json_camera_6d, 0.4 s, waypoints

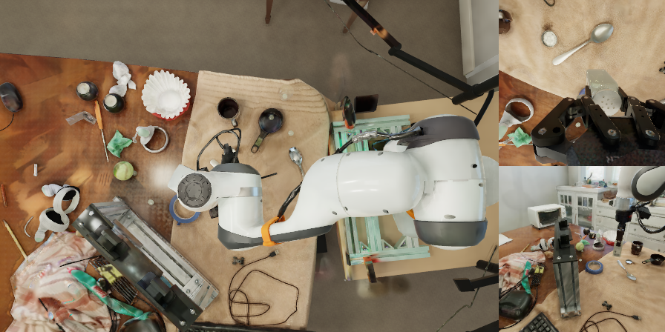R -107 79 1052, 0 9 100, 28 96 -8, 43. Camera 1252, -1 -8 -100
{"arm": {"position": [-0.107, 0.079, 1.052], "rotation": [0.961, -0.277, 0.021, 0.277, 0.957, -0.084], "gripper": 0.043}}

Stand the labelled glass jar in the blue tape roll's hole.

{"arm": {"position": [-0.175, 0.108, 1.060], "rotation": [0.968, -0.249, 0.010, 0.249, 0.965, -0.081], "gripper": 0.003}}
